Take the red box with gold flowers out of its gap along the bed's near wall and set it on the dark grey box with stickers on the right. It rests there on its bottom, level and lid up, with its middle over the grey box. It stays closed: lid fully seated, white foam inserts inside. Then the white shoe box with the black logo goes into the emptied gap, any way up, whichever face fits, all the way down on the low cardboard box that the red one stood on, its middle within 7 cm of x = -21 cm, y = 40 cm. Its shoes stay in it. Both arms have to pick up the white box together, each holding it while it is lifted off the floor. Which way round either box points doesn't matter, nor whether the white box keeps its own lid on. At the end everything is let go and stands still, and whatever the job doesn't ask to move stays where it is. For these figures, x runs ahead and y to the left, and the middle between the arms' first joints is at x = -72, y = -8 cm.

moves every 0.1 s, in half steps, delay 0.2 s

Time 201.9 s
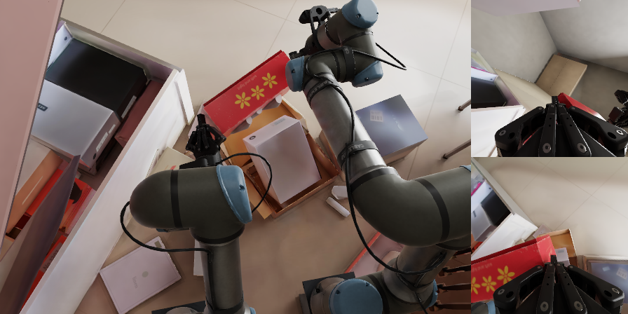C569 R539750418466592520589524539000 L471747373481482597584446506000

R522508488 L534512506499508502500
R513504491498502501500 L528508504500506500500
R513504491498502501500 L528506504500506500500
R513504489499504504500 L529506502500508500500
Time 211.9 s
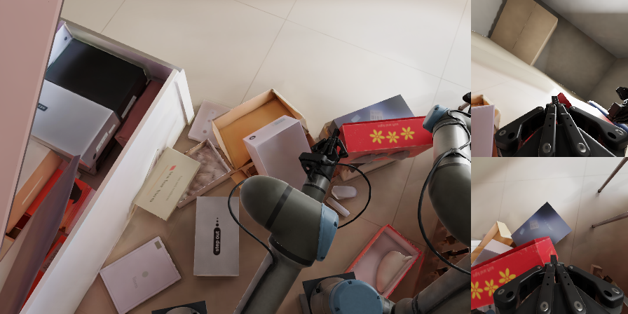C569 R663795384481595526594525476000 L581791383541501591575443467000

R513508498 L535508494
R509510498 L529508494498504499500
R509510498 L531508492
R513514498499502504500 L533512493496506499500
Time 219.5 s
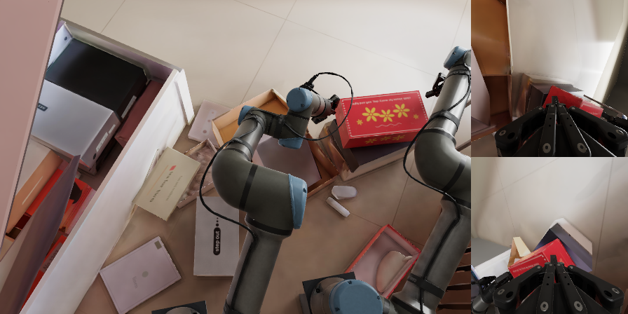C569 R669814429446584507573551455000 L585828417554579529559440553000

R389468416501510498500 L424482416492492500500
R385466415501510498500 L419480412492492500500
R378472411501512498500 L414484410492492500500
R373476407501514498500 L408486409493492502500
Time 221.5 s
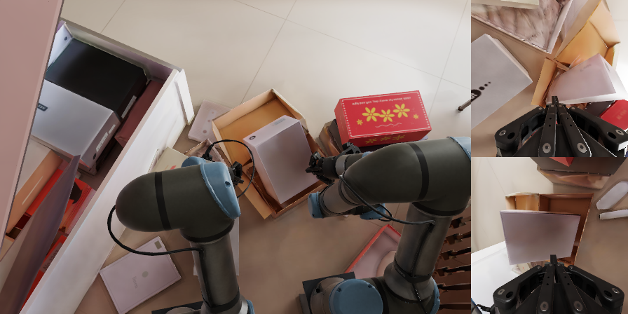C569 R554831359457587525553547429000 L496841351545588517544461581000

R372578446501512498500 L391556460491494502500
R378576452500512500500 L398552464490494499500
R383572452500512500500 L402552465492492500500
R391568458498510499500 L409548469492494500500
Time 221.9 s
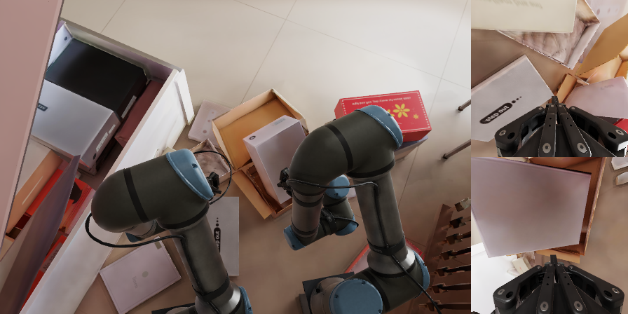C569 R530845349459587528548546425000 L476851344544589514541466585000

R395564459499510498500 L413548471493494502500
R413554469499508498500 L426538476493496502500
R427546473500508500500 L437532480494496500500
R449532483 L456522487
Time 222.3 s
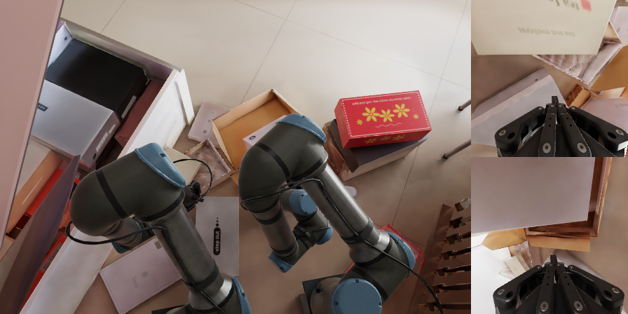C569 R511856341462588529543545422000 L460860338543590511538471588000

R460524486 L468518489498498499500
R481510494 L485510496
R492504498 L492504500
hold
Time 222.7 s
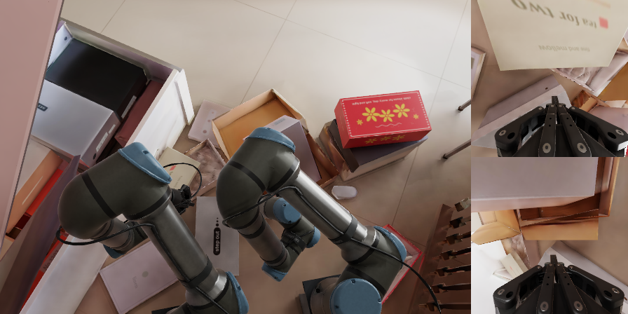C569 R504861339462587530541545421000 L454863336543590510537472589000

hold
R498530499508496502500 L499522498497498503500
R497560497513490504500 L495544494494494507500
R495584496513490504500 L499570496494494505500
R494582498506492502500 L505576497
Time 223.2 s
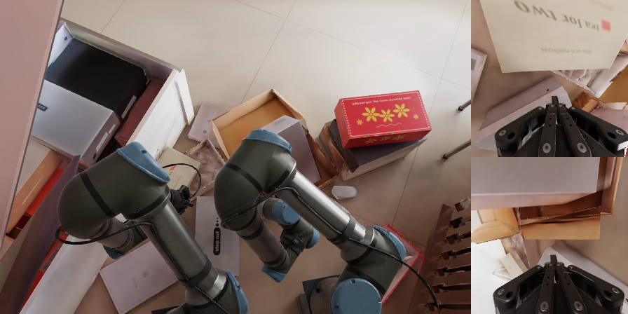C569 R504866338460586533543549424000 L453867336541591509536474590000

R491574502503496503500 L508576500
R491568502501494502500 L508568500
R493550502 L506550502
R496538501502496501500 L506538502
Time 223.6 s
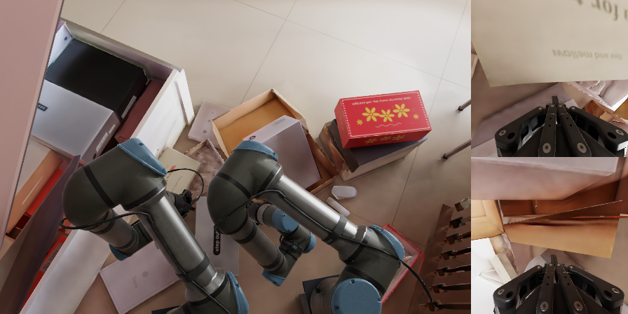C569 R502880338457584534545552427000 L454880335540591509535476591000

R496520501 L506518502
R494510500 L508510502
R491500502 L510502501
R489500501 L512502501
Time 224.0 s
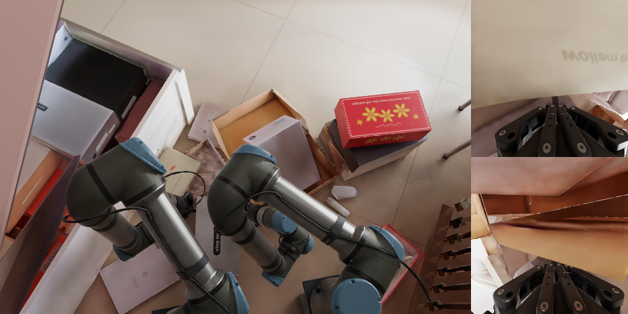C569 R502885338456584534546553429000 L455885335540591509535476591000

R487496502 L513500499
R485494502501498504500 L513500498498502499500
R489494503 L509500496
R491494502 L507500496
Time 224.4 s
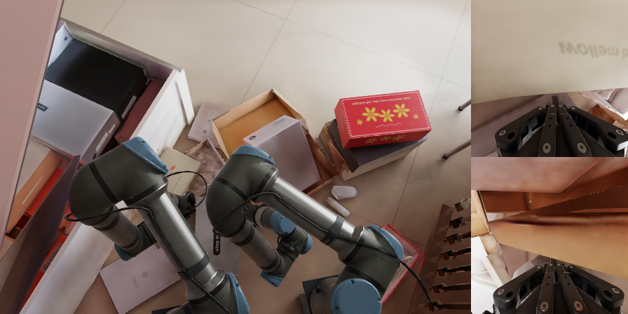C569 R501885338457584533546552428000 L456885336540591509535476591000

R491496502 L507498496
R491496502 L507498496
R491496502 L507498496
R493494502 L507500498
R493494502 L507500498
R493494502 L507500498
R491496502 L507498498
R491496502 L507498498
R497478497498496501500 L512482489502498494500
R501462490496492501500 L516466482503498490500
R503428482491484502500 L522434469506498485500
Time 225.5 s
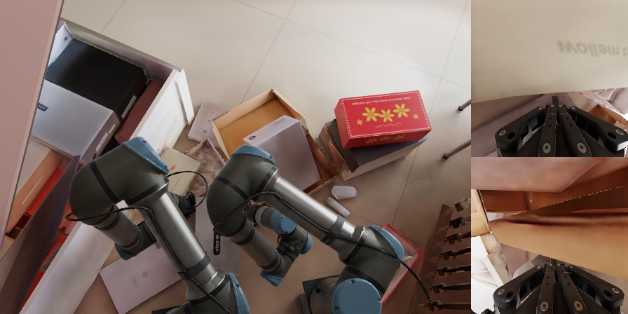C569 R501885338456583533546553429000 L456885335540591508535476591000

R502410478489480503500 L521416464509498482500
R493394475487478502500 L514400460512498481500
R483396474487480502500 L505400462512498481500
R472398469489482503500 L495402459511500482500
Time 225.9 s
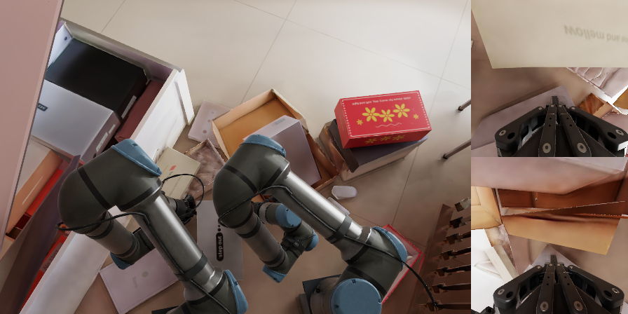C569 R502871334453586522554547430000 L459871329548587513531469590000

R470400466491482504500 L492404456511500484500
R464402465493484504500 L488406457510500486500
R462404466493484504500 L485406458510500486500
R463414470493486504500 L485418465510500488500
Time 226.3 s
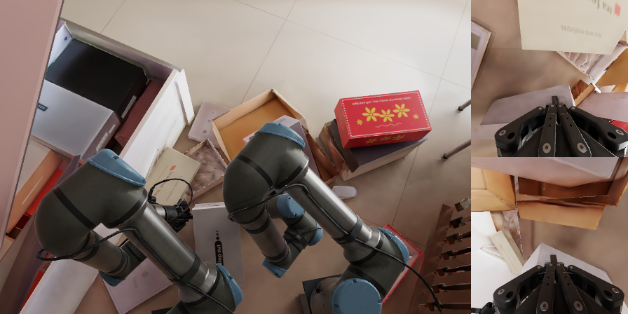C569 R499854328452587511561543433000 L456854322555581519528460587000

R467422476494488505500 L488426469509500490500
R471436483497490503500 L492440479508500494500
R473444486497492503500 L495446482506500493500
R474450488497492503500 L496452484506500495500
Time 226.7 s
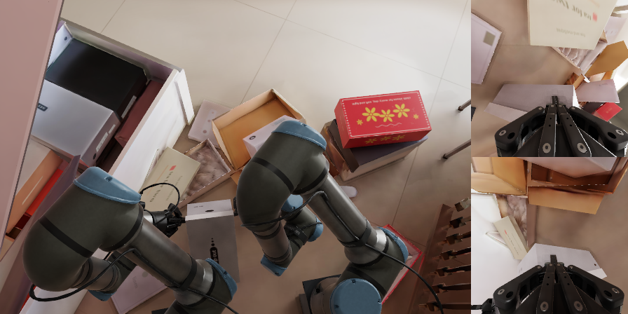C569 R495841324450587504565540436000 L452841316559577524526454585000

R475448486497492503500 L496452484506500495500
R476446489499492504500 L498452487507500496500
R476444489499492504500 L498450487507500496500
R473432492498490506500 L495436488509498496500
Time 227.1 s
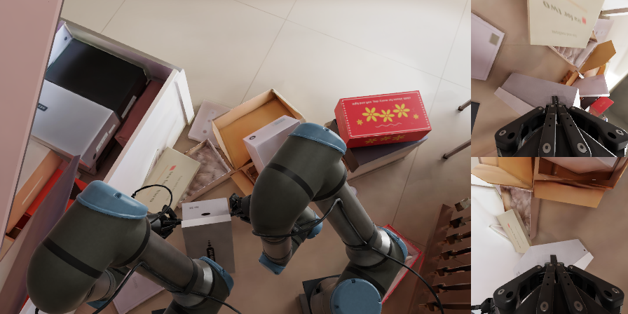C569 R492833322450587501568539438000 L449832314560575526526450583000

R471420494496488505500 L491420487511498499500
R462382503496482505500 L488382492518496503500
R466382511496482505500 L494380500519496506500
R447344516499480510500 L483356501524494509500
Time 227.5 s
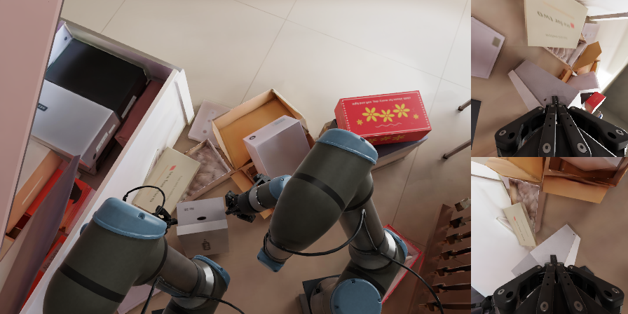C569 R492830320451587497570537439000 L448827312562574528524448582000

R475404520498486506500 L490416512514494508500
R479420529497488503500 L491412518512492510500
R470382545496484505500 L481376530516488517500
R472386548497484503500 L480378534516488517500
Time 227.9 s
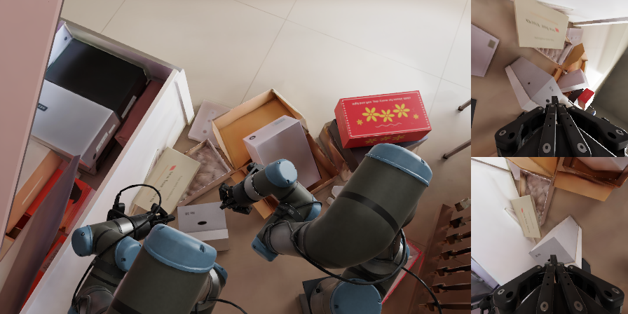C569 R484804324448585490575540447000 L445803314555573541525439575000

R470386554497484503500 L480380540515486519500
R469390558496484505500 L481382543513486518500
R466390561496484505500 L481384544513484520500
R465394563494484505500 L478384546513484520500
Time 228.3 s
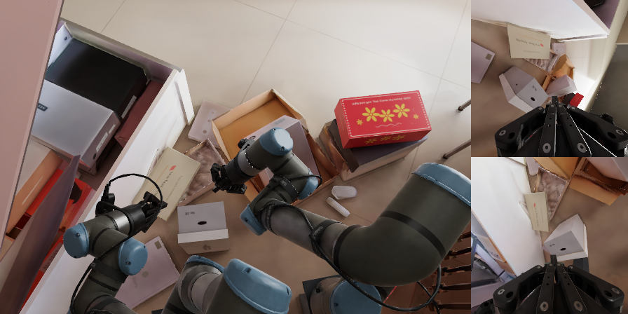C569 R478785333447583482579540454000 L442781320543574552526435572000

R464394567495484503500 L480386548512484522500
R463398569493486502500 L479386550510482522500
R459402571495486503500 L476392553506480523500
R456406573495486503500 L474394555504480522500
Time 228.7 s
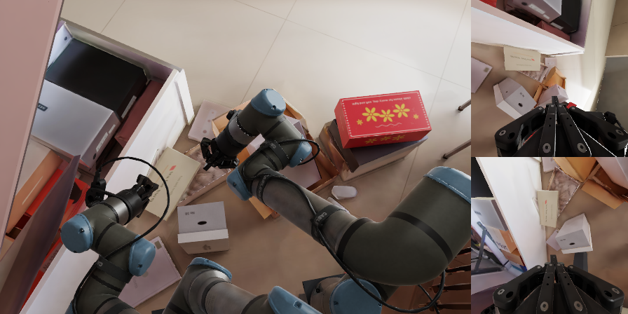C569 R472766345448581474583540461000 L438761329527575561527434570000

R451410575497486503500 L471400556502480521500
R448414579496486505500 L469404556503478520500
R454432564499490504500 L473424549502482515500
R463448550499492504500 L478442539501486513500
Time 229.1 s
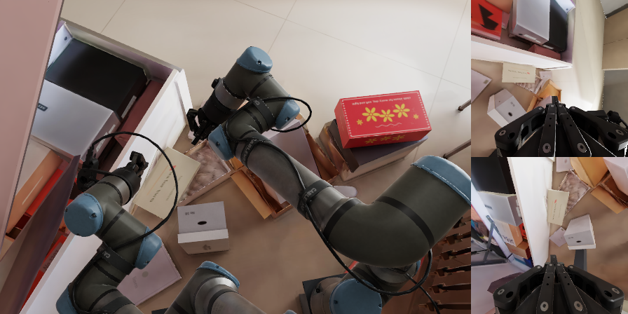C569 R463749358449580467585541467000 L433742338509576565527436572000

R481474524 L490470520500494506500
R490488512 L497486510
R500498500
R498498499 L503500503
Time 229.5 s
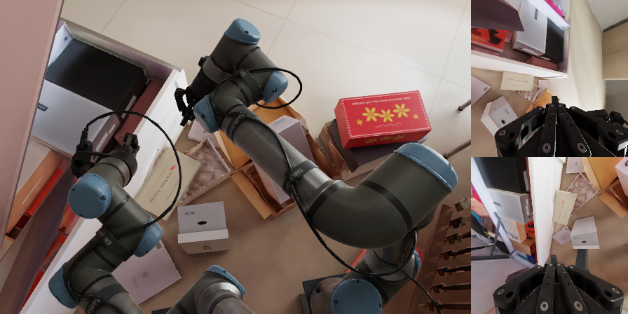C569 R458743364449579465586542470000 L430735343501576565525437573000

hold
hold
hold
hold
R511518484501502498500 L505522491495502496500
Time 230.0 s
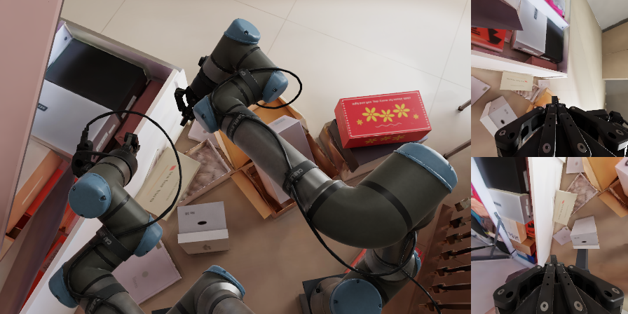C569 R458743364449579465586542470000 L430735344501576565526437573000

R520538473501506496500 L508544479492506493500
R540574447502512492500 L514586460485510487500
R548594435503516490500 L516608451482514484500
R558610423503518490500 L521624443478516481500
R557610427503516490500 L520624445478518481500
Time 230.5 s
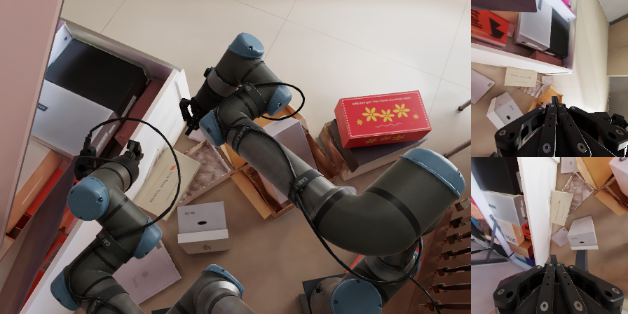C569 R464754356450581469585539465000 L432748338509580559525441577000

R557610427503516490500 L520624445478516481500
R557610427501516488500 L518624445478516481500
R557610425501518490500 L519624443476516481500
R557610425503518490500 L519624441477518479500
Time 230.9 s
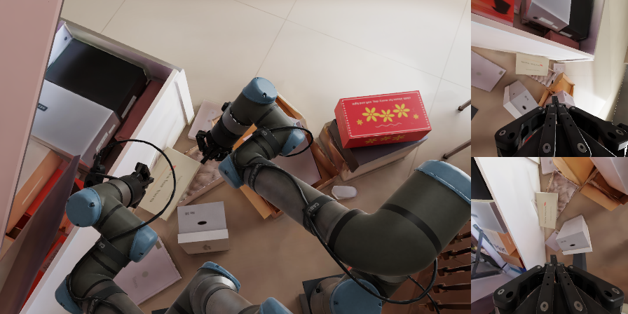C569 R474775343452584475583534457000 L436770328524586545527449582000

R557610425503518490500 L519622443478516481500
R557608425503518488500 L519622443478516481500
R556606429501516490500 L517618447480516482500
R554604430503516490500 L517614447480516482500
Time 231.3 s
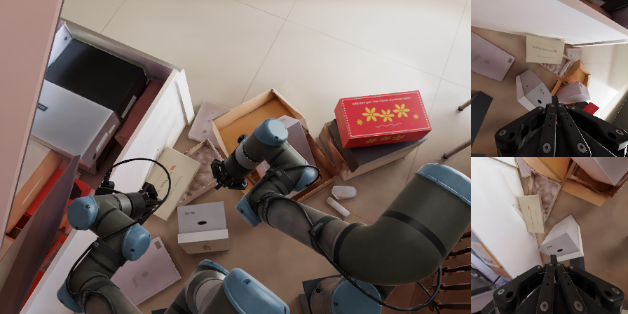C569 R484794329455588482580530448000 L439792318538587530530457585000

R543586444502512492500 L515594456484512485500
R537570452502512492500 L512578464484510489500
R526548468500508494500 L507552475490508491500
R520538475499506496500 L506540481493506494500
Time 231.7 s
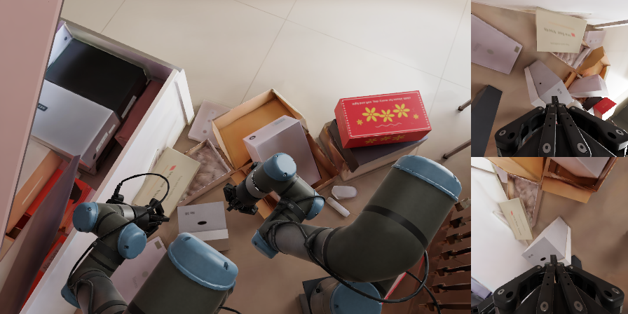C569 R492810319459590487577527442000 L442810310549585517533464587000

R510518488 L503518490
R504510495 L501508496
hold
hold
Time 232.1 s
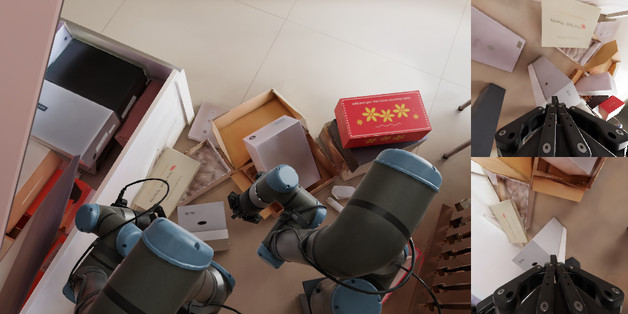C569 R495815316460591488576525440000 L443815307552585513535466587000

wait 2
R500522500502500501500 L502524501
R498542499504498501500 L502548501
R499568498 L504572501
R499574498 L504578501
R497572497 L508574502
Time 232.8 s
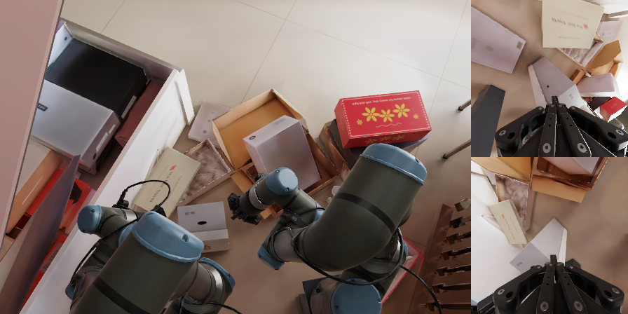C569 R494821316459591489576527441000 L443822307552585513535465587000

R492562498500500500500 L510566503
R488538499 L512540503
R488522499 L512522501
R488504499 L514504502
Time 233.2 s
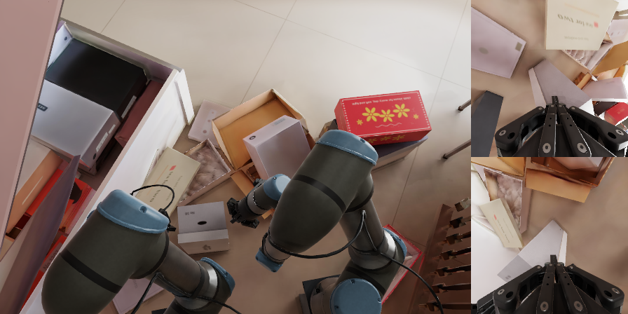C569 R493833315459591489576527441000 L444834307552585513535466587000

R485500500 L516500503
R485494500501500502500 L516498503499498498500
R485492500 L513498499
R492494500 L509500498
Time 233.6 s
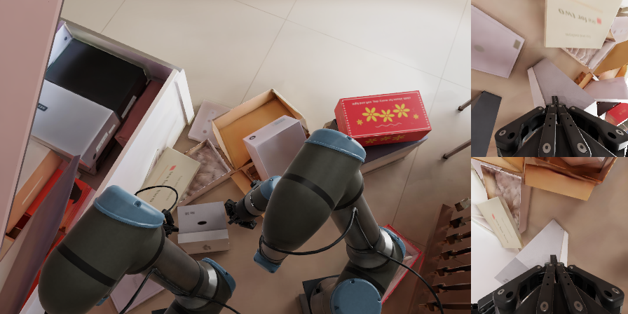C569 R491833315459591489576527441000 L447834308552585513535466587000

L506500500
L504500499
L504500499
L504500499
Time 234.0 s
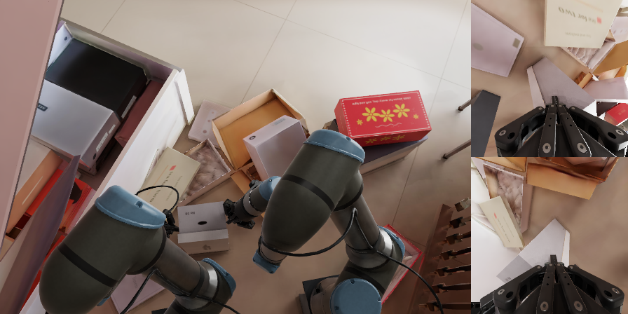C569 R490833315459591489576528441000 L447834308552585513534466588000

L504500499
L504500499
L504500499
R499496489 L508498488
R500494477 L509496478
R500482479 L510484480
R496472493502496501500 L507474492501500496500
R492444506506492500500 L505446504505500497500
R488424511509488498500 L504426509509498496500
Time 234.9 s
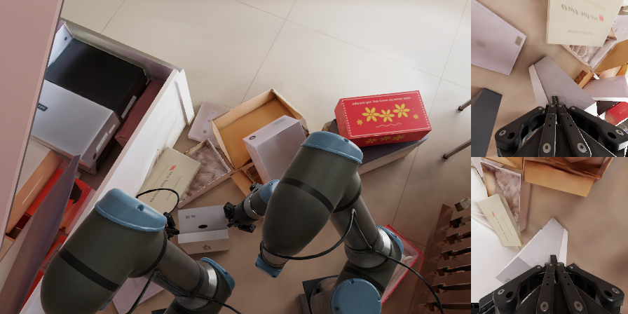C569 R491831312459591489576527441000 L448832305552584513534466588000

R481394524508486500500 L496396520516494501500
R477384535507484504500 L495384524522492502500
R472376548502484509500 L491374531527488508500
R471378550499484510500 L493374531528486512500
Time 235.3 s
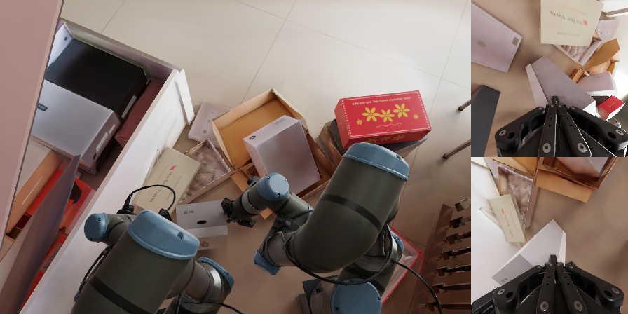C569 R490816315462592490581528448000 L446816307551583521532459585000

R466378559497484510500 L489374538527484514500
R466380561497484510500 L490376543525484514500
R462380568495484511500 L486378548523484515500
R460382566493484510500 L484380549521484514500
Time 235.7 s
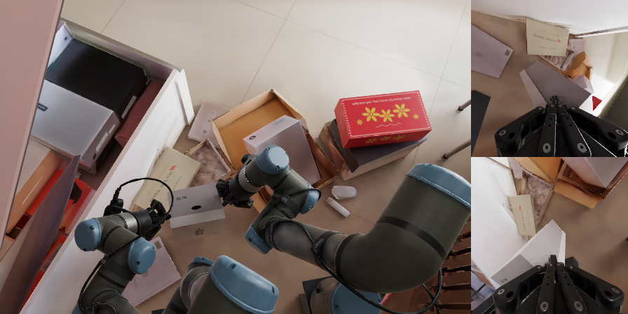C569 R486798324460590486584531455000 L444796313542583537530449581000

R457384569493484510500 L483382551518484516500
R457386569493486508500 L483382553516484515500
R457390571491486510500 L483384553516484517500
R454392572491486508500 L480384555516484517500
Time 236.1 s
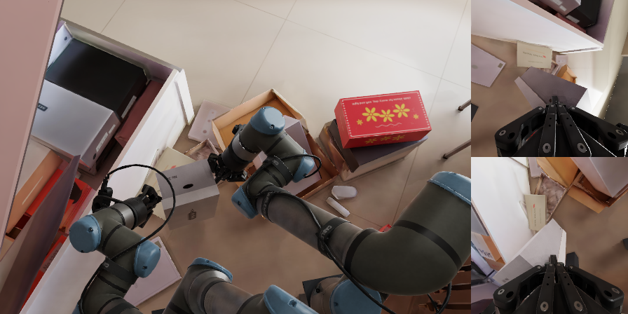C569 R479776338457588478587533462000 L439772322526581552527442577000

R450396573491486510500 L478388556513482518500
R447398574491486508500 L475390557511480518500
R442404577493486510500 L473396559507480519500
R438408578495486511500 L468400560506480516500
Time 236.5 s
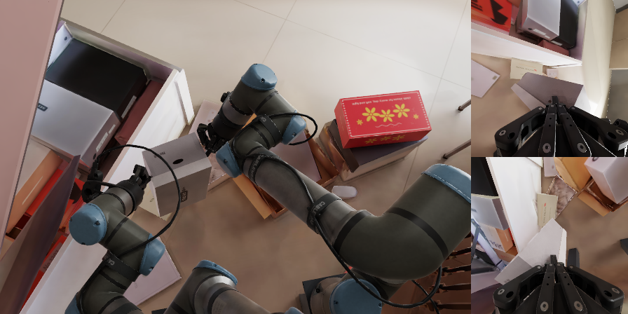C569 R472758352456584470588534468000 L433752332509579561526439575000

R444428563497490510500 L473422550502484513500
R455442547496492507500 L480440540504488509500
R475470522497496503500 L493470523501494504500
R485482508 L502486513
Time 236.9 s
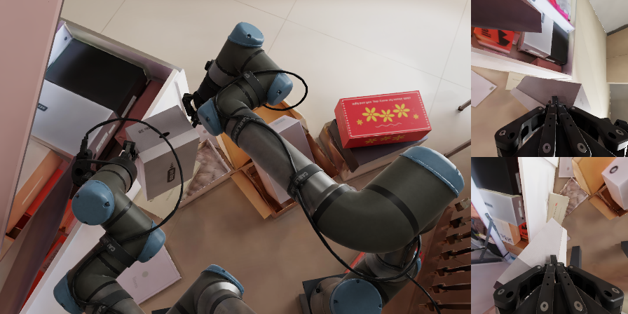C569 R463745364455582465589537473000 L427737340495578563523440577000

R493494496 L507500504
R493494496 L507500504
R493494496 L507498504
R493494496 L507498504
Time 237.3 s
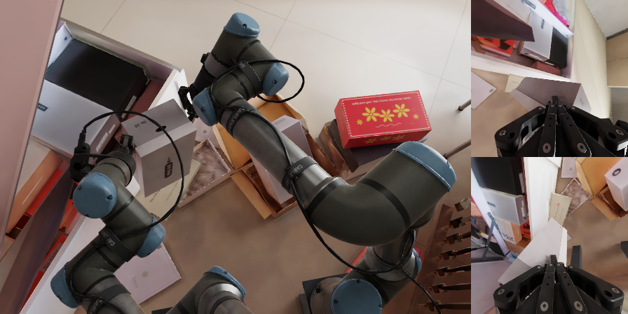C569 R462744366455581464589538473000 L427735341493578562522440577000

R493494496 L507498504
R493494496 L507498504
R493494496 L507498504
R493494496 L507498504
R493494496 L507498504
R493494496 L507498504
R485488502503498505500 L502492509502498499500
R476484510504498507500 L497486512502494501500
R470478516505496510500 L491480516502492501500
R468478516504496509500 L492480514500490500500
R469478514504496507500 L493480517500490500500
R469480514504498507500 L494482515500490500500
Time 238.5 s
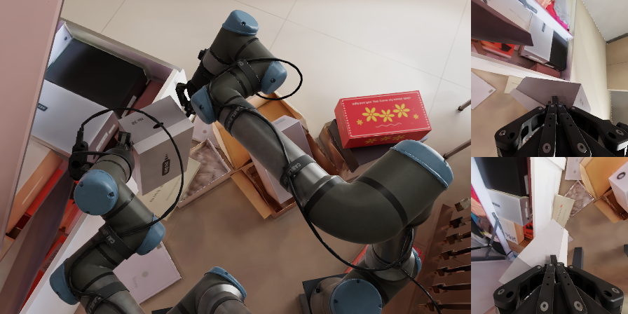C569 R459742369452581466588541475000 L425733343489577562519440578000

R471480513504496507500 L494482515502492501500
R469480512504496509500 L494482515502492501500
R469478514504496509500 L493482517502492501500
R469478514504498509500 L493482519500490500500
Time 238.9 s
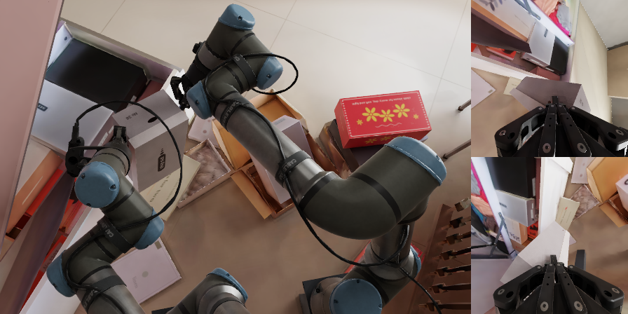C569 R455739372450580467587545477000 L423730345484578561514440579000

R469478514504496507500 L493482517500490500500
R469478514504496507500 L493482517500490500500
R467478513504496509500 L493482517502492501500
R468478511504496509500 L493482519502492501500
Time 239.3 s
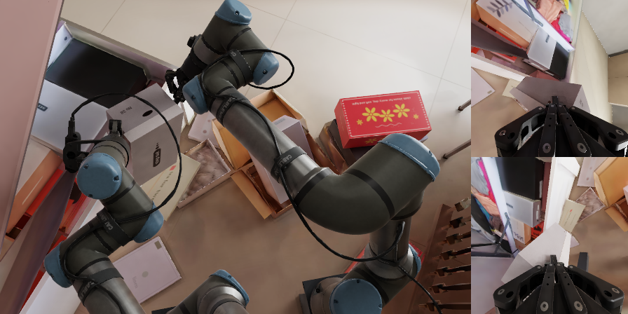C569 R451737376448579469585548480000 L420727347479578560509441580000

R468480511504496509500 L493482519501492502500
R467480513502496509500 L493484519500492500500
R465480513502498509500 L491484518500492500500
R465478513502498509500 L491484518500492500500
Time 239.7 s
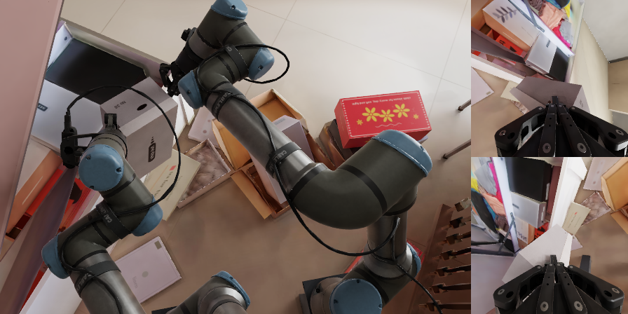C569 R447734380445578471583553483000 L417724349474577558505441581000

R468480511504498509500 L493486519502490501500
R468480511502496509500 L493486519502490501500
R468480511502496509500 L493484519502490501500
R476484505500496506500 L498488514
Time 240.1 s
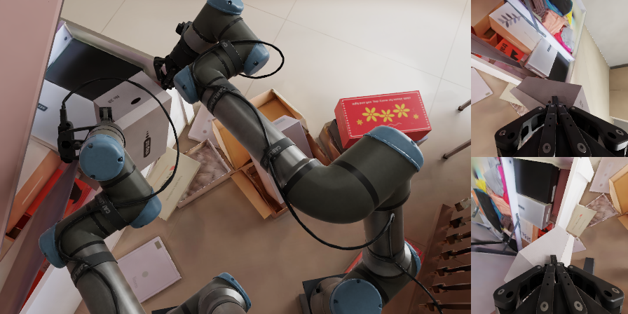C569 R442732383442576472581556484000 L414721351469577556499441581000

R476486505502498507500 L497492516500496500500
R473488507502498509500 L495494517500496500500
R465486513502498509500 L490492520500492500500
R466486511500496508500 L492492521502492501500
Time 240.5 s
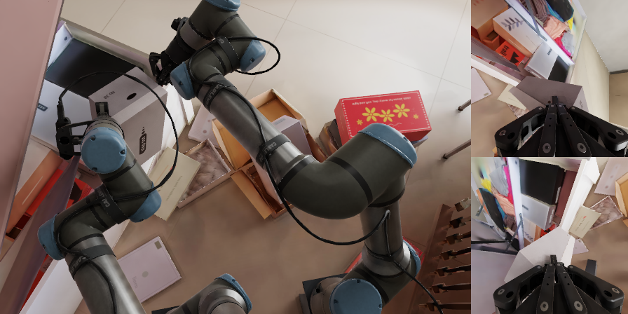C569 R439731386439575473579559486000 L412719353466577554496441581000

R465484513502498509500 L491492522502492501500
R466486511501498511500 L491492522502492501500
R465484513501498511500 L491492522500490500500
R466488511499496510500 L492494521502490501500
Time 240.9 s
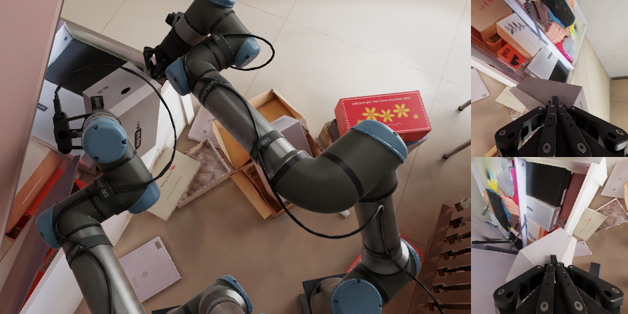C569 R434730390436572473577562487000 L409718356461576552492441581000

R465490513500496508500 L491498522502492501500
R466494511500498508500 L491502522502494501500
R465492513500498508500 L491500524500492500500
R466494511499498510500 L489500522500492500500
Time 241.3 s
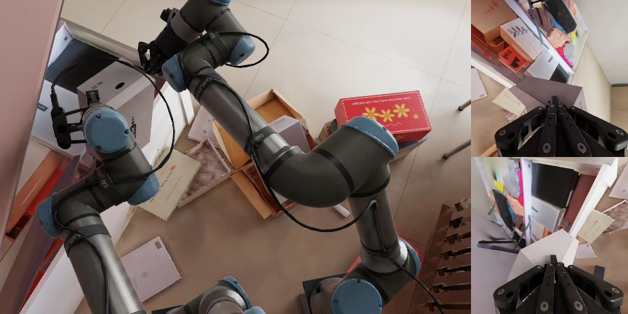C569 R429730394434570473575566488000 L406717359457576549487441580000

R466492511499498510500 L489500522502492501500
R466492511499498510500 L491502522502492501500
R476490505500498506500 L497500518
R476492505498498506500 L497502518501496498500
